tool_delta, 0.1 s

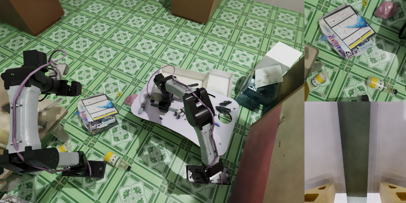R 73 884 500, 1 100 -1, 30 1 95, 43. L -379 586 420, 4 89 45, 100 -1 -6, 94. Camera 896, -1 85 52, 100 1 0

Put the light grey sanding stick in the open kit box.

R501499504501501500501 L500500500
